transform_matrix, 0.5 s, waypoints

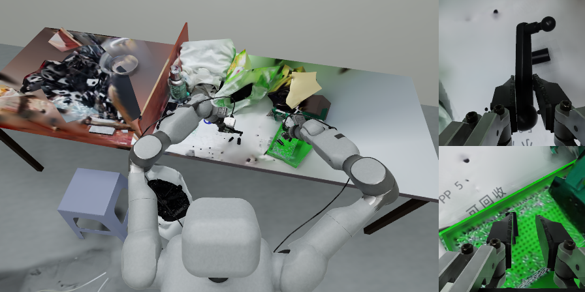R 692 -326 103, 54 12 -83, 50 -84 21, 24. L 708 -60 96, 22 -49 -84, -92 18 -34, 17. Camera -118 8 1173, 56 0 -83, 3 -100 2
right matrix: 0.672 0.502 0.544 0.692 0.530 -0.840 0.119 -0.326 0.517 0.208 -0.831 0.103; gripper: 0.024
left matrix: -0.320 -0.922 0.217 0.708 -0.852 0.180 -0.491 -0.060 0.414 -0.342 -0.844 0.096; gripper: 0.017

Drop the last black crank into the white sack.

right matrix: 0.834 0.223 0.504 0.673 0.238 -0.971 0.036 -0.204 0.498 0.090 -0.863 0.095; gripper: 0.033
left matrix: -0.014 -0.966 0.258 0.674 -0.907 -0.096 -0.410 0.080 0.421 -0.240 -0.875 0.095; gripper: 0.000
